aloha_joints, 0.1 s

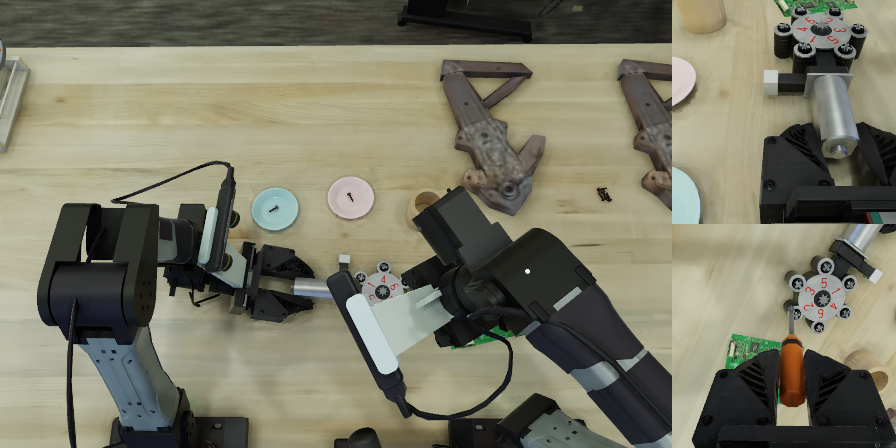R joints 36 67 65 -75 -8 -82, 169 -101 148, 10 24 -97, 86 47 20, 20. L joints -1 114 42 -31 72 103, 229 65 14, -8 -95 -30, -100 8 0, 29. Camera -14 7 893, 38 1 -93, 1 -100 -1
[-0.013, 1.996, 0.734, -0.538, 1.259, 1.806, 0.31, 0.633, 1.168, 1.133, -1.311, -0.134, -1.440, 0.21]

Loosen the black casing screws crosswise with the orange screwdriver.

[-0.013, 1.996, 0.734, -0.538, 1.259, 1.806, 0.00, 0.622, 0.851, 0.772, -1.023, -0.348, -0.788, 0.00]
